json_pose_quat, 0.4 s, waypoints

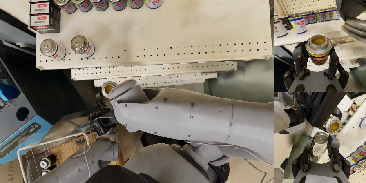R 302 -125 75, 24 18 -95, 95 -23 20, 43. L 379 -114 -1, 66 -75 0, -74 -66 -11, 67. Camera 204 -217 715, 13 5 -99, -70 -70 -13
{"right": {"position": [0.302, -0.125, 0.075], "rotation": [0.007, 0.769, 0.621, 0.152], "gripper": 0.043}, "left": {"position": [0.379, -0.114, -0.001], "rotation": [0.253, 0.626, -0.325, 0.662], "gripper": 0.067}}

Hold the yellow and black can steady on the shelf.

{"right": {"position": [0.330, -0.094, 0.045], "rotation": [0.039, 0.720, 0.684, 0.110], "gripper": 0.000}, "left": {"position": [0.371, -0.088, -0.061], "rotation": [0.230, 0.617, -0.330, 0.677], "gripper": 0.027}}
